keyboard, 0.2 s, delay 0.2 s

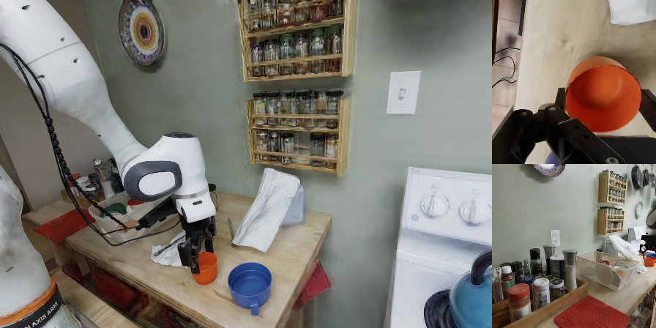R -153 466 539, 1 100 -1, 34 1 94, 72. Camera 518, -3 35 94, 100 8 0

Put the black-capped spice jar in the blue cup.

> z13
